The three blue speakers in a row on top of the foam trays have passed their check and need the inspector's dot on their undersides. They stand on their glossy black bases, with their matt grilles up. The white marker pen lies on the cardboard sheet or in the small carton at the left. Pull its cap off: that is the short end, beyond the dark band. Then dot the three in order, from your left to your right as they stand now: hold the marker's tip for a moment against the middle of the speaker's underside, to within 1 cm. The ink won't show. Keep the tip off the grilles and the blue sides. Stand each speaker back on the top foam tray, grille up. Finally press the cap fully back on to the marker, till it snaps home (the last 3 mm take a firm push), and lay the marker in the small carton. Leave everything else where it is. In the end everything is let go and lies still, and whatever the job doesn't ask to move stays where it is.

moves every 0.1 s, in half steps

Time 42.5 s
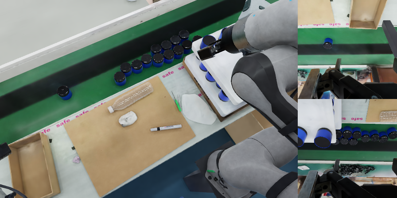C567 R552645357476587543414502449088e616606220 L397647270478588541412501452088e481603146

L508504506500504500480
L516508513500508500480
L537518528498520499480
L557526542498530499500
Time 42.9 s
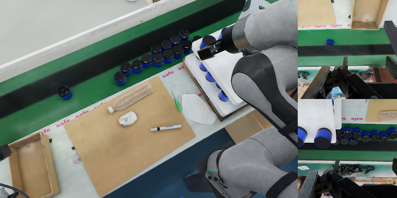C567 R552645357476587543414502449088e616606220 L398648270479589541411501454068e481603146

L571532554498538499500
L578536562500542500500
L575536560501540498500
L574536558501540498500
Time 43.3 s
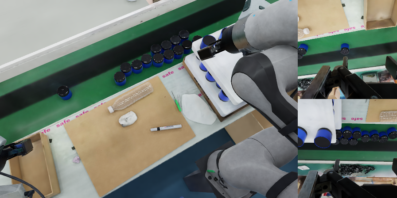C567 R552645357476587543414502449088e616606220 L410654278487590543404500472068e473602144

L575538556499540497500
L571534554499538497500
L574536553499538497500
L576538554499540497500
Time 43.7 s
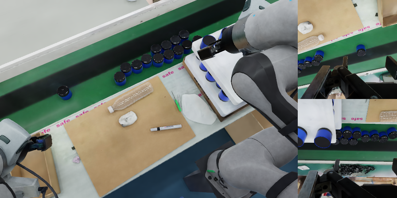C567 R552645357476587543414502449088e616606220 L421660285496590543400500490068e465599145

L575538551501538498500
L577540551501540498500
L578540549499540497500
L575540547499540497500
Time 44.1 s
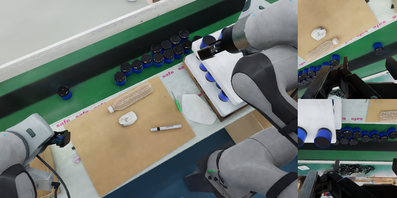C567 R552645357476587543414502449088e616606220 L432666291503591542400499509068e457595148

L578540546499540497500
L578542546499540497500
L576542545499538497500
L578544544499538497500
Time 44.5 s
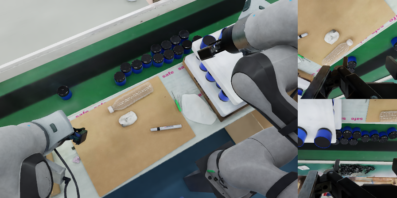C567 R552645357476587543414502449088e616606220 L443672296510591539404499527068e450590155

L581544543499538497500
L579542543499538497500
L579542543498538499500
L581542543498538499500
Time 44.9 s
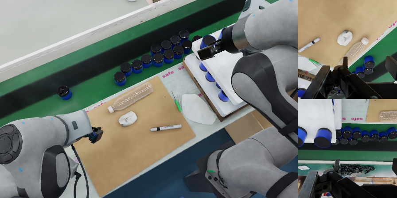C567 R552645357476587543414502449088e616606220 L455679300517592536410499544068e444585164

L578540544498538499500
L580542545498538499500
L580544545498538499500
L581544543498538499500
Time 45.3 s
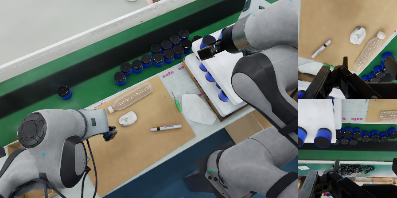C567 R552645357476587543414502449088e616606220 L467686304523592531420500560068e441581177

L582546542498538499500
L582548542500538500500
L583548540500538500500
L583550540500536500500
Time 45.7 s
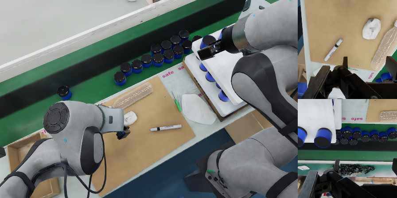C567 R552645357476587543414502449088e616606220 L478692307527593525431500573068e442579189

L584550538500536500500
L584552538501536503500
L560538533501526503500
L560538533502526501500
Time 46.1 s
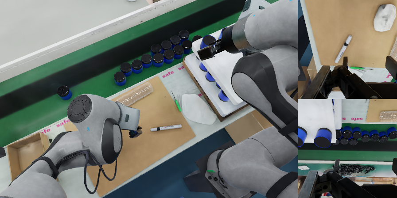C567 R552645357476587543414502449088e616606220 L490700310530593519445501583068e447578202

L565540531502528501500
L574544531502532501500
L560536528502526501500
L564540528502526501500
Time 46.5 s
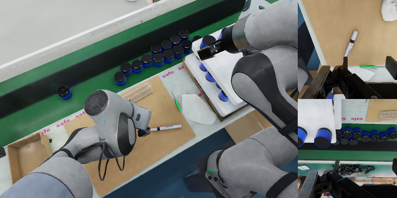C567 R552645357476587543414502449088e616606220 L500706312532594514458501591068e454579211

L570542526502528501500
L575544525500530500500
L566538520500526500500
L562536518498522499500
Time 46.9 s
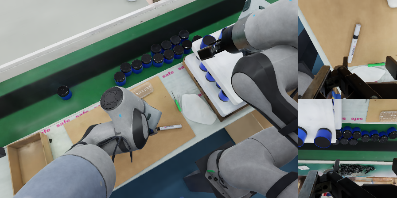C567 R552645357476587543414502449088e616606220 L508712314532594511469499595068e461581219

L555530515499520497500
L550524512499520497500
L546518510499518497500
L540514509499514497500
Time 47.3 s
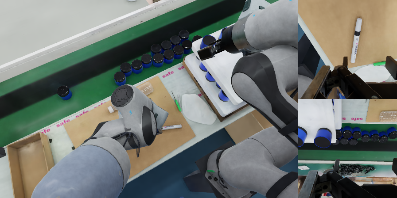C567 R552645357476587543414502449088e616606220 L514716316532594508477499597068e466583224

L537512507499512497500
L533510506497512496500
L531510505498510495500
L531510505498510495500
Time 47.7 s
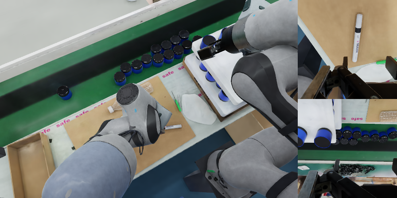C567 R552645357476587543414502449088e616606220 L517718316532595507481499598068e468584225

L529510504500510496500
L525506504499508497500
L521502504499506497500
L516500504498506495500
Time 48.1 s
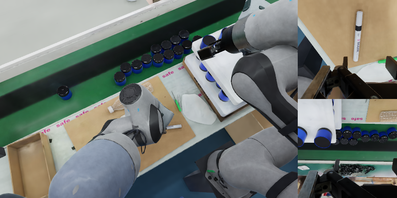C567 R552645357476587543414502449088e616606220 L519719316532595506483499599068e469585227

L514498503498504495500
L513498502498504495500
L513498502
L513500502
L513500502
L513500502
L513498502
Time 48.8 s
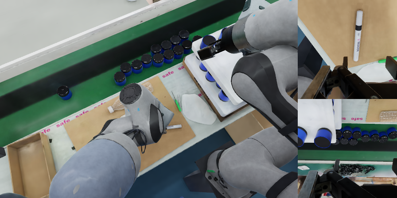C567 R552645357476587543414502449088e616606220 L519719316532595506483499599068e469585227

L513498502
L510498503
L508500502
L508500502
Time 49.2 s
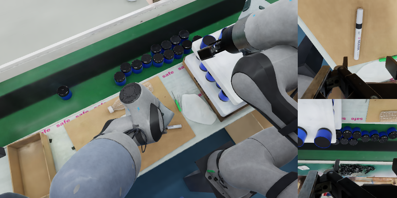C567 R552645357476587543414502449088e616606220 L520719316533594505484500599068e469585227

L505500503
L505500503
L504500502
L504500502
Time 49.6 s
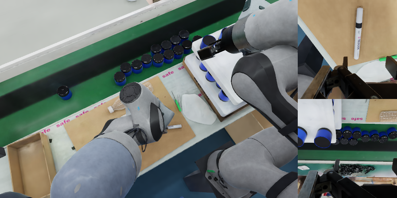C567 R552645357476587543414502449088e616606220 L520719316534594505485500599068e470585227

hold
hold
hold
hold
hold
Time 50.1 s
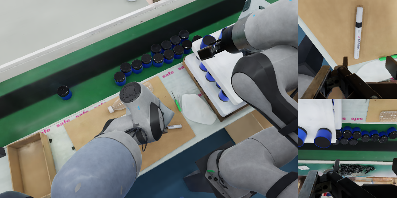C567 R552645357476587543414502449088e616606220 L520719317534594505485500599068e470585228

hold
hold
hold
hold
L505510498500500500476
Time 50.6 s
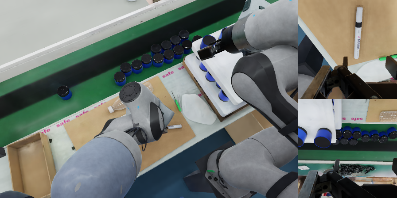C567 R552645357476587543414502449088e616606220 L520719317534594505485500599068e470585228

L513522497500500500476
L522548496501502503476
L530568498501502503492
L525566504
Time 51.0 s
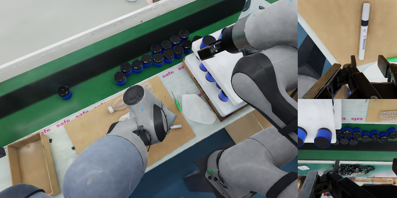C567 R552645357476587543414502449088e616606220 L523723315535594503486502599044e472587230

L520568510
L512562513505500503500
L507554513505498503500
L504546511505498503500
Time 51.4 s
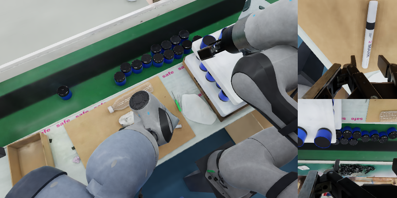C567 R552645357476587543414502449088e616606220 L527733314535594502487503599044e477591236

L501530512505498503500
L499522511505500503500
L496518512505500503500
L495518511505498503500
